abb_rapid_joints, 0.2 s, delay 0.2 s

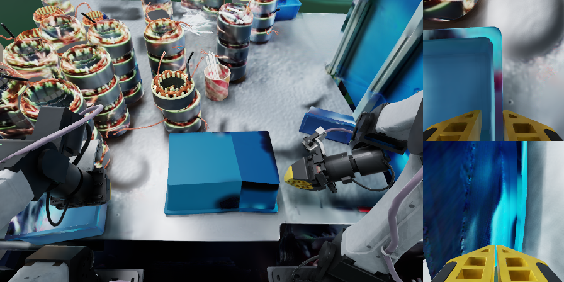R joints -27 102 46 -62 -50 -33, 219 -198 60, 9 82 -57, -6 -56 -82, 0. L joints -2 48 31 -55 -2 -9, 172 233 83, 32 4 -95, 13 -99 1, 16. Camera -81 -1 569, 63 -2 -77, -2 -100 1
T_ROB_R: MoveAbsJ [-27.1,101.6,46.4,-62.1,-50.1,-33.5], vmax, fine, tool0;
T_ROB_R: g_MoveTo 0.0;
T_ROB_L: MoveAbsJ [-1.9,48.4,31.1,-54.6,-2.1,-8.5], vmax, fine, tool0;
T_ROB_L: g_MoveTo 15.6;

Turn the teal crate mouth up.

T_ROB_L: MoveAbsJ [-1.5,50.1,29.3,-53.4,-0.2,-6.9], vmax, fine, tool0;
T_ROB_L: g_MoveTo 28.2;
